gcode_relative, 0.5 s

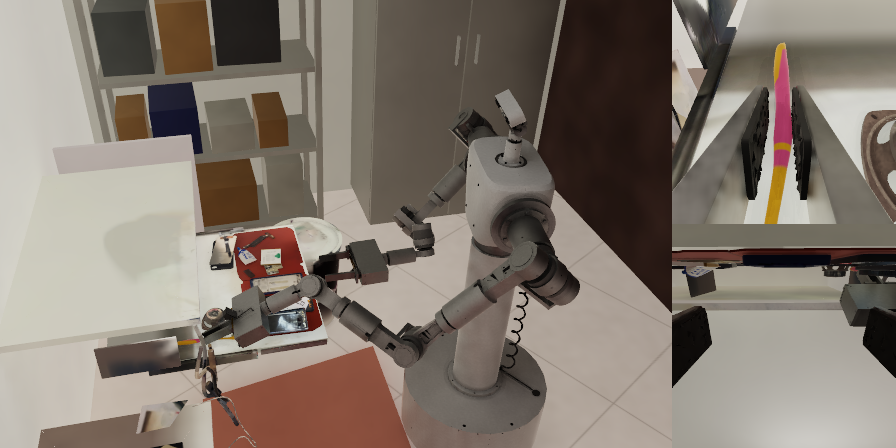R 536 68 45, 99 17 -3, -17 99 0, 88. L 864 330 23, 89 13 -44, 14 -99 -1, 12. Base. Camera 569 1659 1295, -3 -82 -56, -100 4 0

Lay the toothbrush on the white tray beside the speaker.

T1 G91 G1 X0.0 Y0.0 Z0.0 A0.0 B0.0 C0.0 S86.7
T2 G91 G1 X0.3 Y0.8 Z0.3 A-0.2 B-0.1 C0.1 S33.9
